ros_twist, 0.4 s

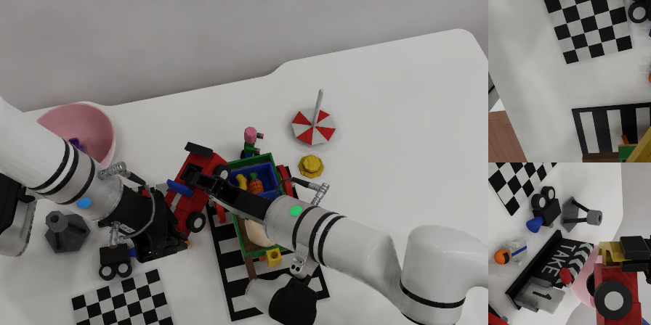R 401 50 187, 68 56 -48, 19 49 85, 30. L 335 99 183, -21 -47 -86, 97 -20 -12, 5. Camera 111 68 804, 45 -11 -89, -25 -97 0

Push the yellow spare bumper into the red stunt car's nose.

right_twist: {linear: {x: 0.002, y: -0.002, z: -0.001}, angular: {x: 0.00, y: 0.00, z: 0.00}}
right_gripper: {position: 0.000}
left_twist: {linear: {x: 0.017, y: -0.015, z: 0.005}, angular: {x: 0.01, y: 0.01, z: -0.01}}
left_gripper: {position: 0.000}
